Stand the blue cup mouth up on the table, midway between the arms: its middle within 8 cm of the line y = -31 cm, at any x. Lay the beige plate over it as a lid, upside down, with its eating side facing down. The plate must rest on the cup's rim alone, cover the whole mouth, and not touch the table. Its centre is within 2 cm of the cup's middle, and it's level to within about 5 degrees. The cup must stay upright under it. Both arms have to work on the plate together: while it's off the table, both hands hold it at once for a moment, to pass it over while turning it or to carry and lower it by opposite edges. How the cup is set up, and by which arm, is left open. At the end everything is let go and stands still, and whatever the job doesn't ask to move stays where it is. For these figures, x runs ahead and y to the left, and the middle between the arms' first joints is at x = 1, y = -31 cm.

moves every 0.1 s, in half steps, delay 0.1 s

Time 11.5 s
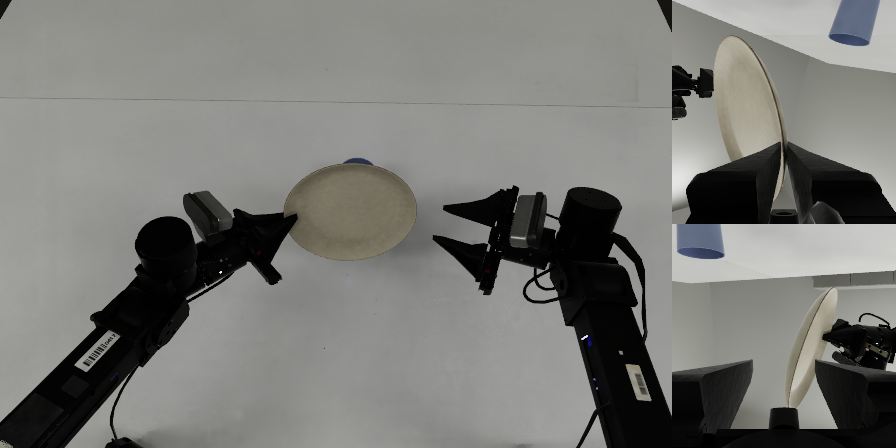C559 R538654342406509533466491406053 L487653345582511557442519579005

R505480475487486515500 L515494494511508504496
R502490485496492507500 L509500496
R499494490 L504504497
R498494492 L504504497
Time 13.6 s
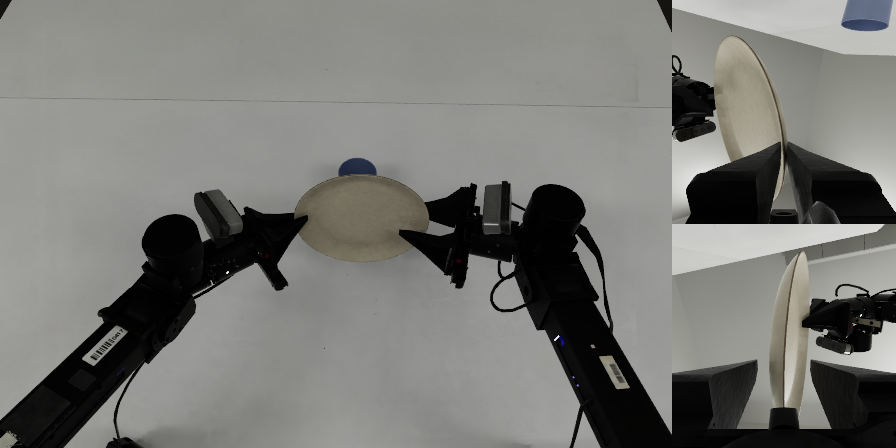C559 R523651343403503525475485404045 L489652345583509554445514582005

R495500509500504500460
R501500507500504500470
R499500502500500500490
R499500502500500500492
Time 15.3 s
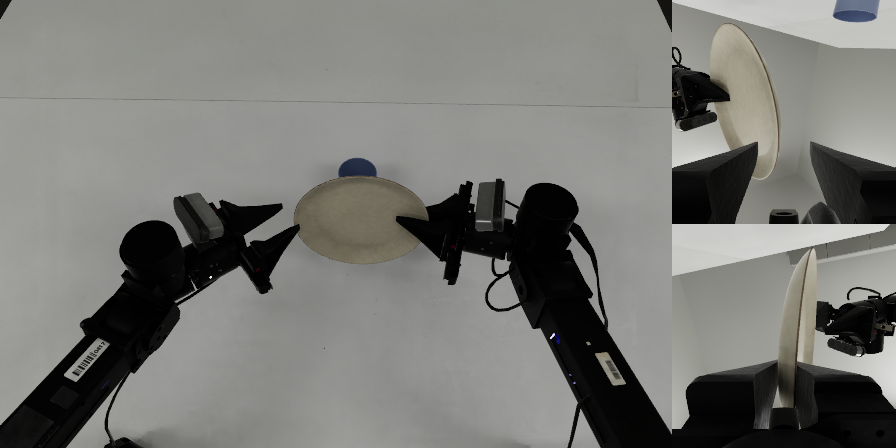C559 R521651344404503527473485405008 L482649342581507558442513580046

R493506521535518487492 L398552466499464506512
R490508531549526482492 L385564472502450508510
R490506538559532476492 L380572481501442510515
R493504542564536472492 L383570485500442509511
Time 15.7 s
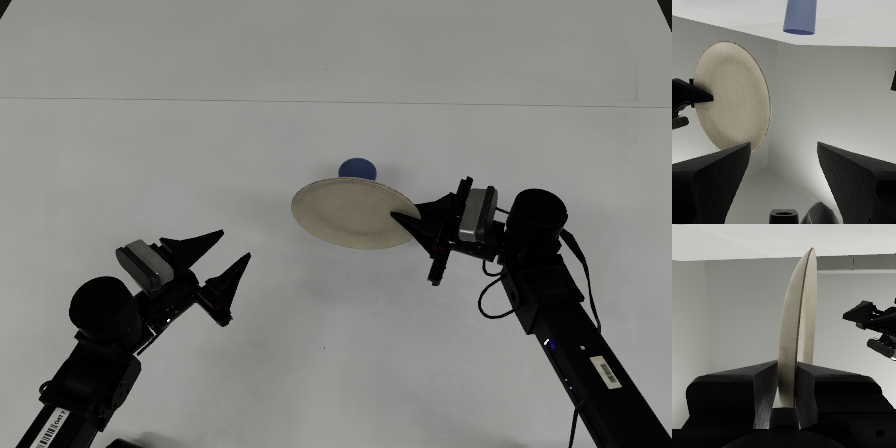C559 R520653348408505539461507408008 L462656335564506577423509563060

R492504543566538468492 L384570486499442511514
R493504544565538465492 L385570484497442510510
R492504546563540464492 L388568483497444510515
R494504547562540464492 L392568481497446510511
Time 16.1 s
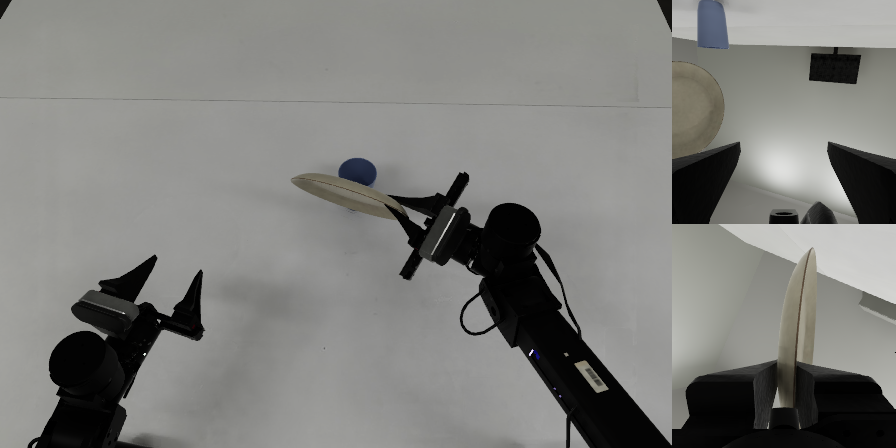C559 R517656356420504560449549429008 L439667332529506596404504529078

R494512547557542459492 L422554484496460507507
R496516548556544458492 L451538489495476504500
R494522547553546459492 L480524495496490503500
R497526546550548457492 L497518498
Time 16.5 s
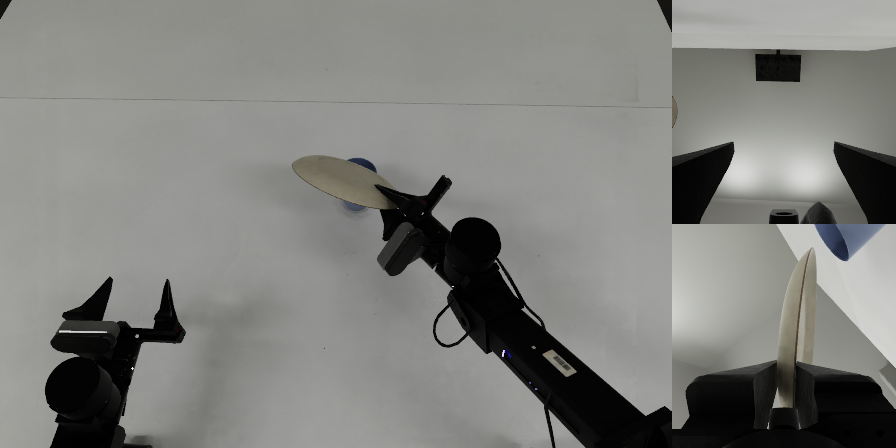C559 R515661364438500579454581464008 L425674330504506600400501504087

R498524545546550455492 L503514499
R498522545543550455492 L503510499
R500522541536550456492 L503512499
R499520538533548457492 L504512500
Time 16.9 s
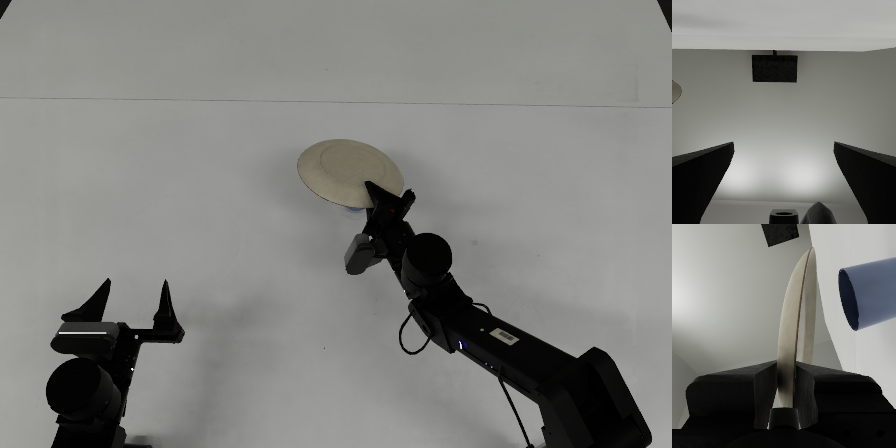C559 R512670373462494592477597496008 L424675330503506600400501503087

R503508527525538468492 L503510499
R505502516516528479492 L503506499
R505490507511514492492 L503504499
R503488502508506498492
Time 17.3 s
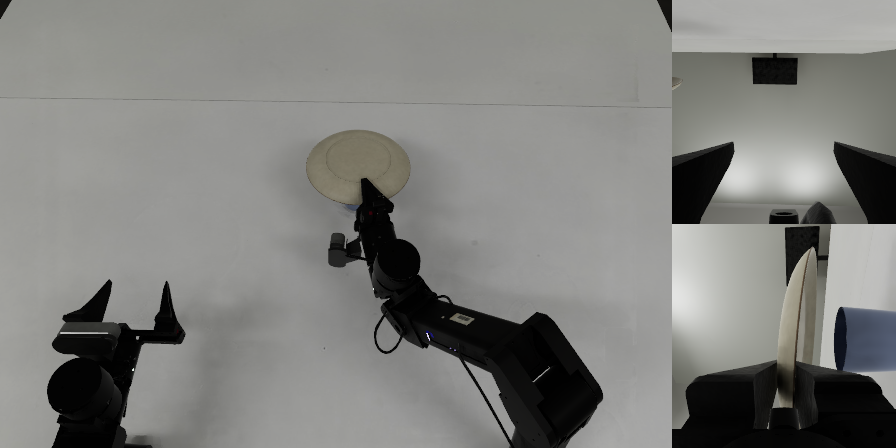C559 R512675378480489597498599511008 L424676330503507600400500503087

R502488501
R500490500
R500492500
R501492498
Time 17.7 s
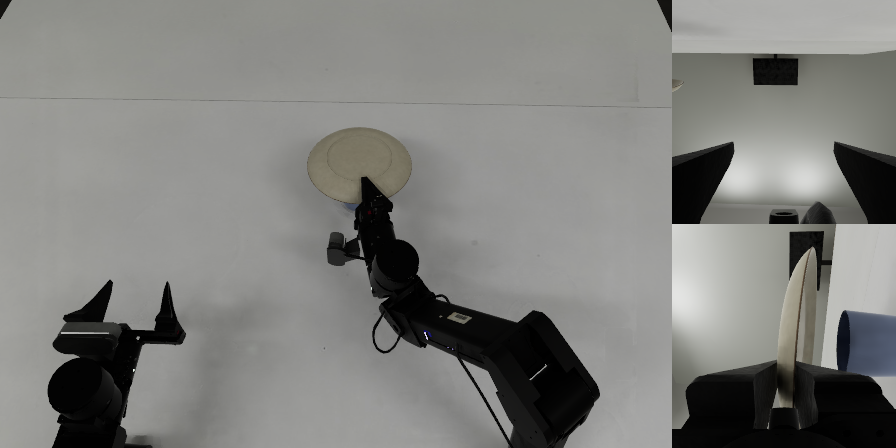C559 R512674378481488597499599512008 L424676330503508600400500503087

R500494500
hold
hold
hold
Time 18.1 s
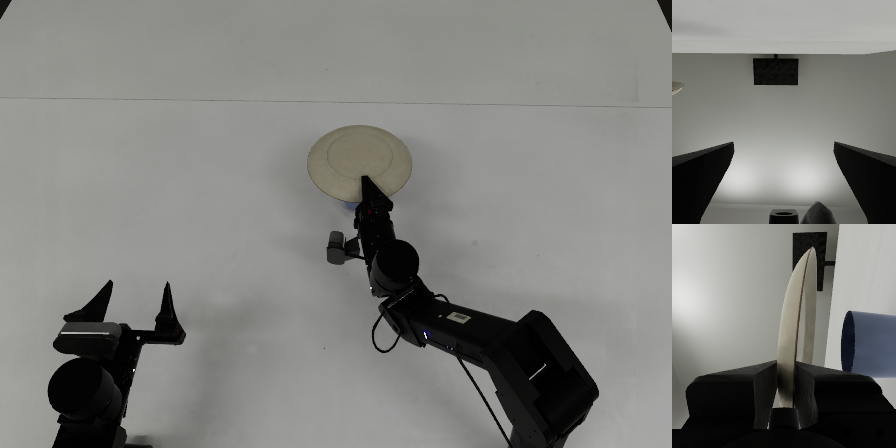C559 R512673378482486597499599514008 L425676330503508600400500503087

hold
R500508500
R499516502
R499532502
R501548503
R501552503
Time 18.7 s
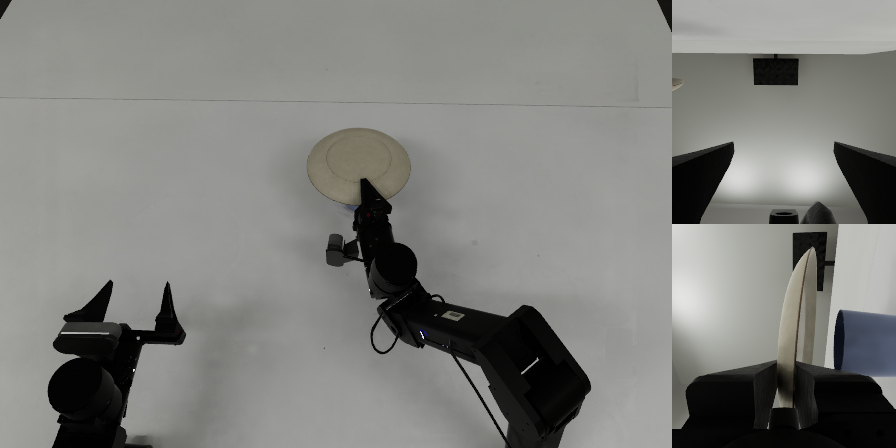C559 R512677378482486597498599514008 L425676330503508600400500503087

R501546503
R502528501
R503518499
R504508500500500500507
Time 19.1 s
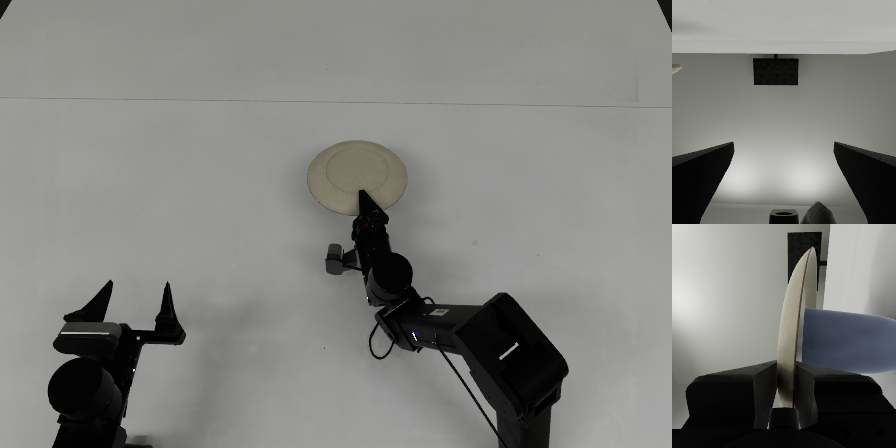C559 R511685378482486597498599514008 L425676330504508600400500503087

R503506499
R502506501500500500518
R502506501500500500518
R502510501497500498535
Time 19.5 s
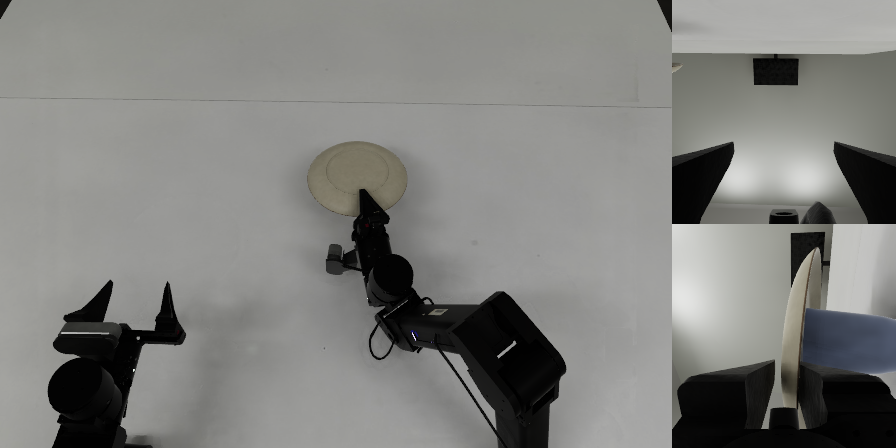C559 R512685378482485597497599515020 L425676330504508600400500503087

R502514501493500496525
R502516501489500496531
R501514498486500497521
R502514492483500497529
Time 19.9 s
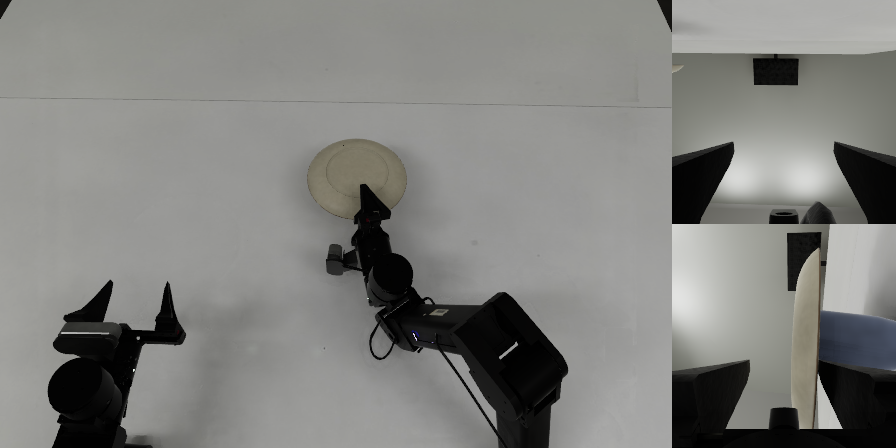C559 R512685378482489598499599511068 L425676330504508600400500503087

R503516486481500496519
R504516468480500495510
R507516451481500496500
R510516441481500496500
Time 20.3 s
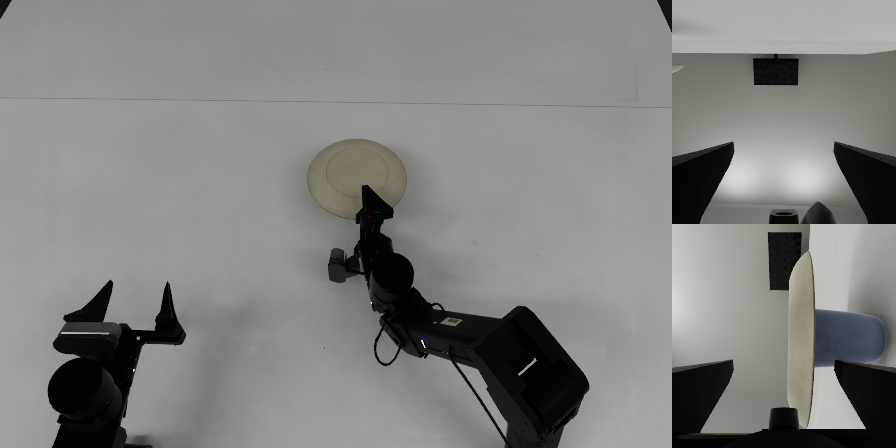C559 R513687373481499598501600501087 L425676330504508600400500503087

R513516436480500498500
R513502436479502497500
R512488438477502496500
R511474447473502494500
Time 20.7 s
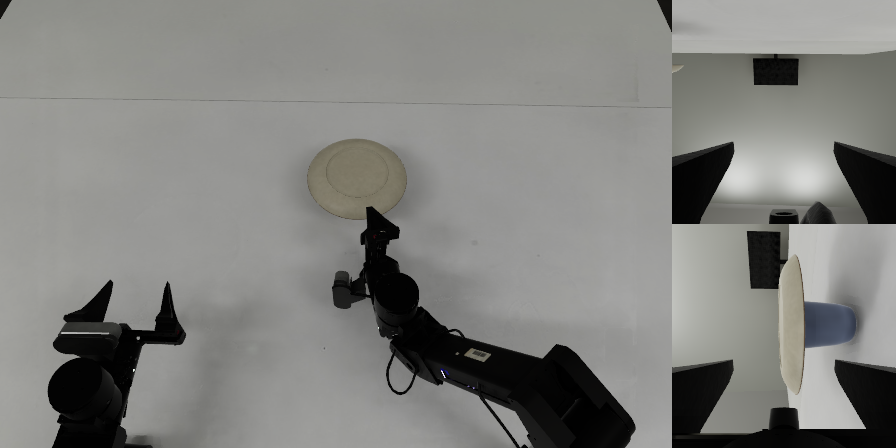C559 R514685362481509598503600491087 L425676330504508600400500503087

R513466452472502493500
R511474465475500495500
R509486475481500496500
R505504487489500496500
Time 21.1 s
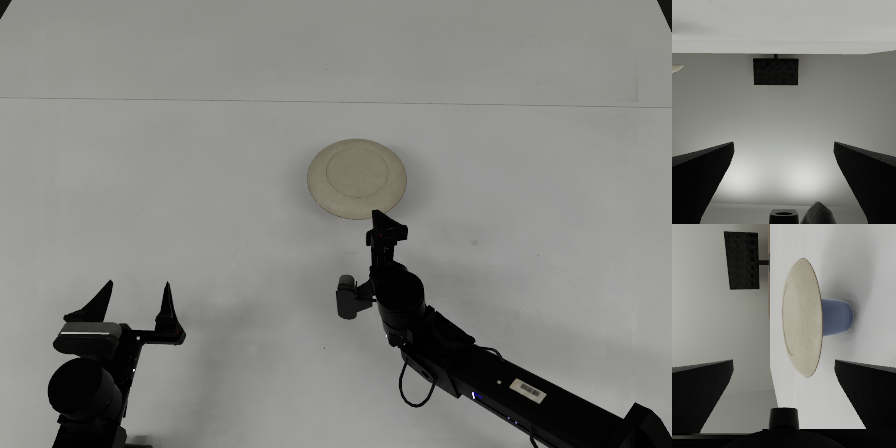C559 R516677354481522596504598479087 L425676330504508600400500503087

R500504491495500497500
R500502496
hold
hold
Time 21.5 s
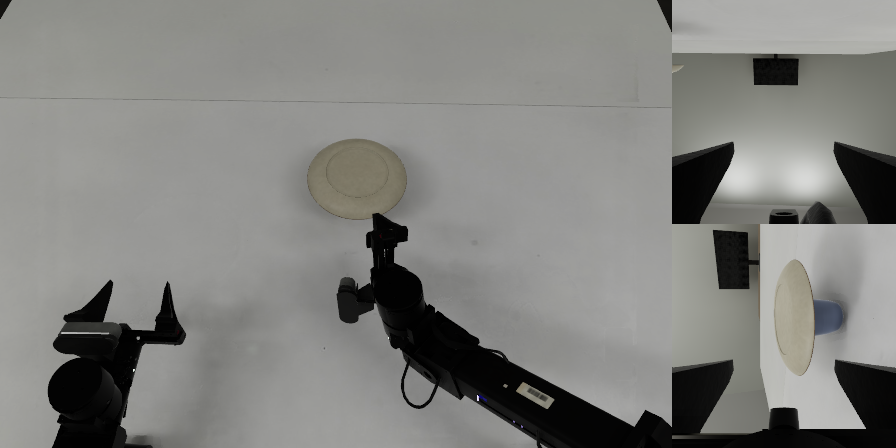C559 R516678353482526595506597475087 L425676330504508600400500503087

hold
hold
hold
hold
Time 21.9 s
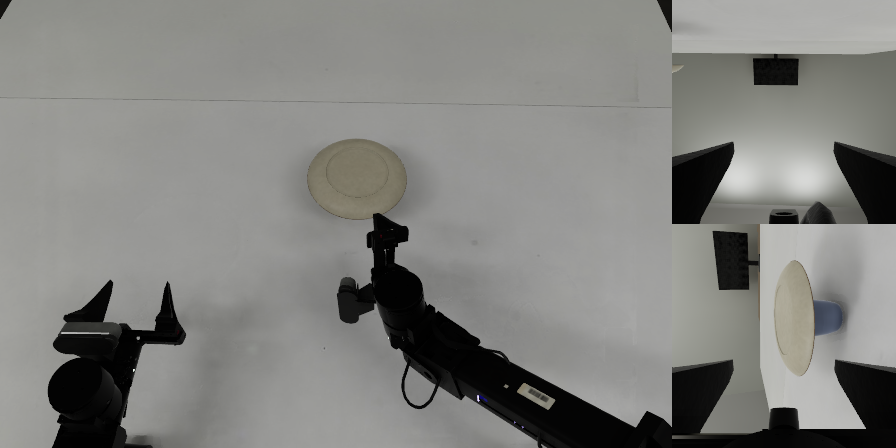C559 R517678353482526595506597475087 L425676330504508600400500503087

hold
hold
hold
hold
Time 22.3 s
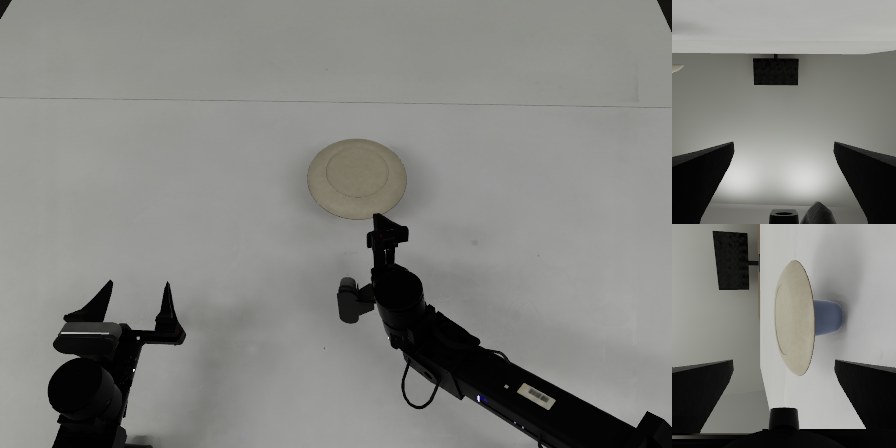C559 R517678353482526595506597475087 L425676330504508600400500503087

hold
hold
hold
hold
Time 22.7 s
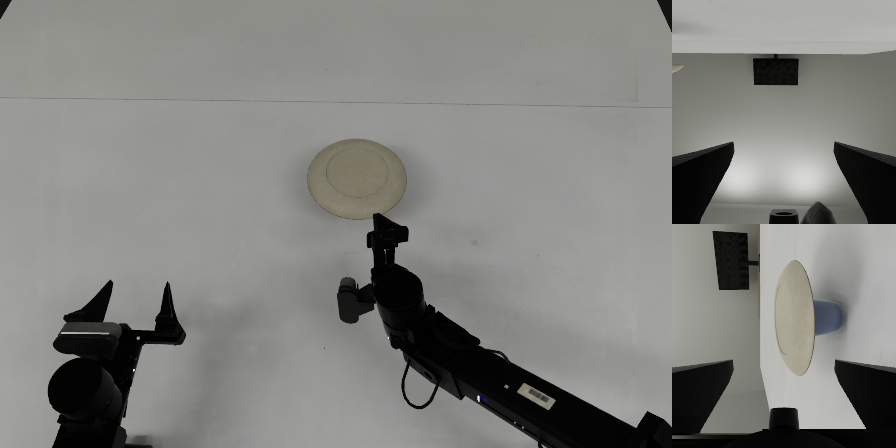C559 R517678353482526595506597475087 L425676330504508600400500503087

hold
hold
hold
hold
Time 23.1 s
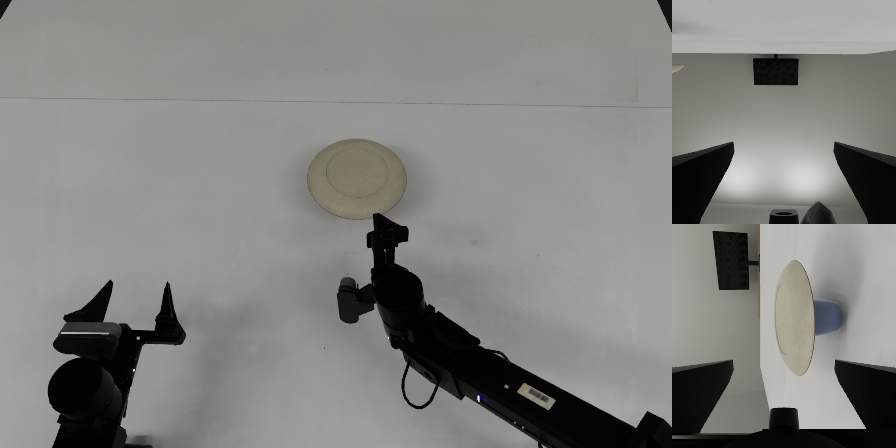C559 R517678353482526595506597475087 L425676330504508600400500503087

done
